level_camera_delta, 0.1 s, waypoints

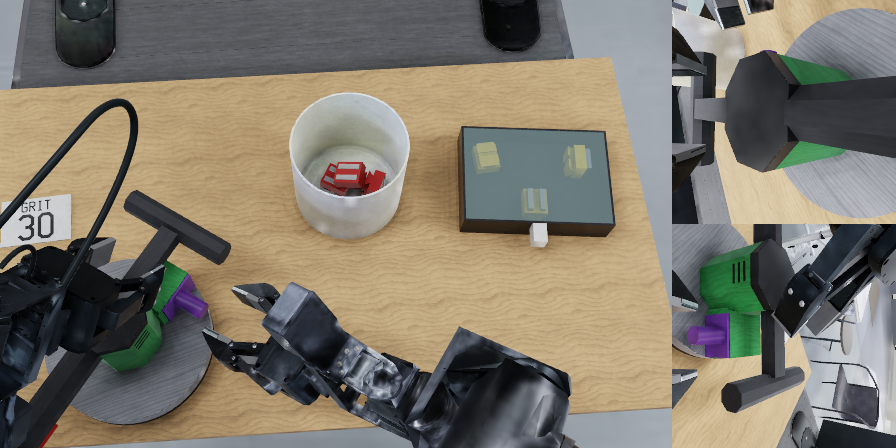R -106 782 223, -78 43 47, 52 1 85, 45. L -201 724 259, 34 74 58, -86 0 50, 53. Camera 895, 0 92 39, 100 0 0

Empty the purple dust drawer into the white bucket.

R496502501501500500500 L500499501501500499501
